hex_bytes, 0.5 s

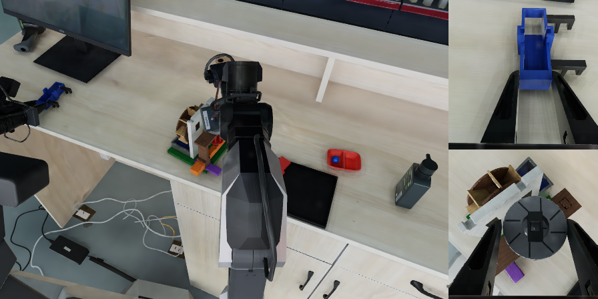R -4 548 552, -26 64 72, 95 1 33, 57. L -523 682 714, 28 35 89, 95 0 -30, 29. Camera 704, 1 78 63, 100 -2 0

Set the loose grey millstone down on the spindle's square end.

7D37EF83B800800800961800800800800800800D6D
